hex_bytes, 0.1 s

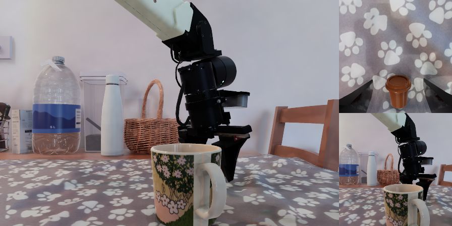R 84 96 414, 22 97 11, 49 -1 -87, 61. Camera 117, 0 -2 100, 100 0 0

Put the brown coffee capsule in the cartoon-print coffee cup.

7FD801804800800800C23
